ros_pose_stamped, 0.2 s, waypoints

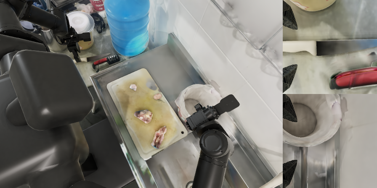R 534 -185 313, 50 -1 -86, -1 -100 0, 80. L 126 615 45, 1 0 -100, -28 -96 0, 76. Camera 172 -211 1080, 18 33 -93, 88 -48 0
right_pose: {position: {x: 0.5340, y: -0.1851, z: 0.3126}, orientation: {x: 0.965, y: -0.007, z: 0.261, w: 0.002}}
right_gripper: {position: 0.0801}
left_pose: {position: {x: 0.1260, y: 0.6151, z: 0.0448}, orientation: {x: 0.990, y: -0.141, z: 0.003, w: 0.001}}
left_gripper: {position: 0.0759}

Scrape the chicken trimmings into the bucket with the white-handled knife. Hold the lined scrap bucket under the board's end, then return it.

right_pose: {position: {x: 0.5476, y: -0.1810, z: 0.2826}, orientation: {x: 0.965, y: -0.006, z: 0.261, w: 0.001}}
right_gripper: {position: 0.0731}
left_pose: {position: {x: 0.1234, y: 0.6188, z: 0.0328}, orientation: {x: 0.990, y: -0.141, z: 0.003, w: 0.001}}
left_gripper: {position: 0.0552}
